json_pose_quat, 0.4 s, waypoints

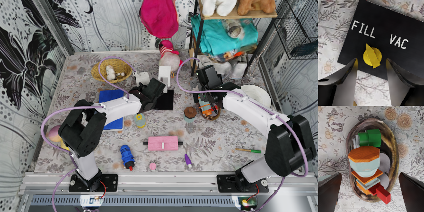R 365 -185 123, 69 -7 -72, 11 -97 20, 82. L 383 104 64, 74 21 -64, 28 -96 1, 40. Camera -117 6 852, 50 3 -86, 1 -100 -3
{"right": {"position": [0.365, -0.185, 0.123], "rotation": [0.071, 0.924, 0.090, 0.366], "gripper": 0.082}, "left": {"position": [0.383, 0.104, 0.064], "rotation": [0.054, -0.897, -0.130, -0.419], "gripper": 0.040}}

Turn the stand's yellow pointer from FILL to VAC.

{"left": {"position": [0.389, 0.104, 0.041], "rotation": [0.046, -0.902, -0.115, -0.414]}}
